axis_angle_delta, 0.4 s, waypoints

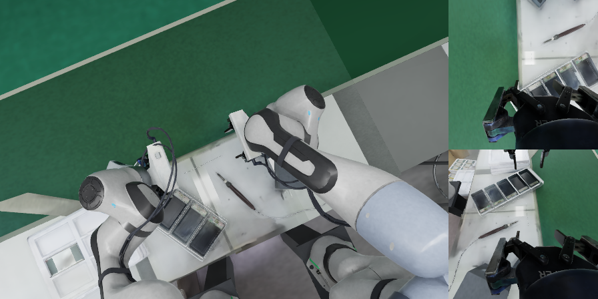R 504 -63 147, 3 58 -81, 100 -3 2, 88. L 501 174 147, 2 -27 -96, -100 1 -2, 88. Camera 405 8 1032, 11 -5 -99, -42 -91 0

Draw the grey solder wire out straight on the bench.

right position: -0.6 -0.8 0.6; rotation: -0.58 0.76 0.28 1.7; gripper: 8.8
left position: -0.2 0.2 0.8; rotation: 0.39 0.65 0.66 1.5; gripper: 8.8
